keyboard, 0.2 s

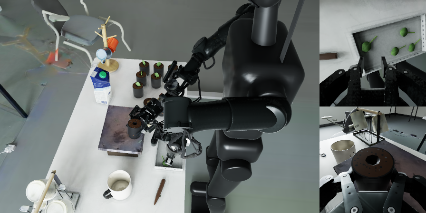R -114 926 714, -67 32 -67, -71 0 71, 63. L 48 973 616, -10 95 29, 35 -23 91, 38. Camera 1057, 0 73 68, 100 0 0

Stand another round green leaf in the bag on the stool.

R> x11 L> d8 f2 w20 i2 e20 j6
